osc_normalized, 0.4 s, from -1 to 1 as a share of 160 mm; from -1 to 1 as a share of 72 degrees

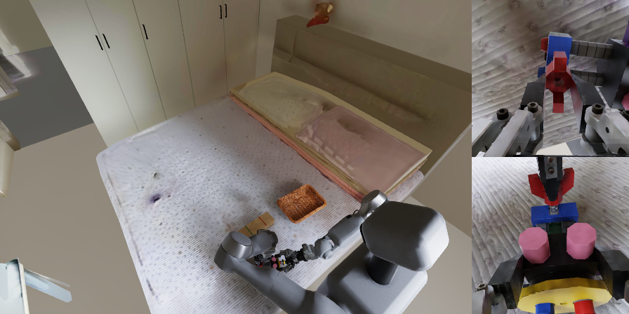R 336 49 77, 43 72 -55, 86 -51 1, 64. L 373 114 100, 2 3 -100, -43 -90 -3, 22. Camera 41 520 1495, 56 -40 -73, -58 -81 0

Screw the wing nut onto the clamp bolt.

[0.000, 0.000, 0.000, 0.000, 0.000, 0.000, 0.00, 0.001, -0.005, -0.019, -0.001, 0.000, 0.002, 0.95]
